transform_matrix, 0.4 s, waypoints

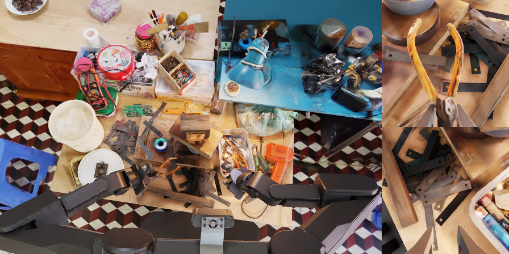R 260 -84 155, 22 48 -85, 81 -58 -12, 21. L 281 192 115, 32 -67 -67, -89 -45 3, 19. Camera 49 50 1267, 35 0 -93, 3 -100 1
right matrix: 0.547 0.809 0.217 0.260 0.660 -0.576 0.482 -0.084 0.515 -0.121 -0.849 0.155; gripper: 0.021
left matrix: 0.317 -0.894 0.316 0.281 -0.589 -0.447 -0.673 0.192 0.743 0.027 -0.669 0.115; gripper: 0.019

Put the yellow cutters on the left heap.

right matrix: 0.871 0.431 0.236 0.309 0.340 -0.875 0.344 -0.127 0.354 -0.220 -0.909 0.139
left matrix: 0.582 -0.580 0.570 0.342 -0.400 -0.814 -0.421 0.296 0.708 0.017 -0.706 0.092; gripper: 0.000
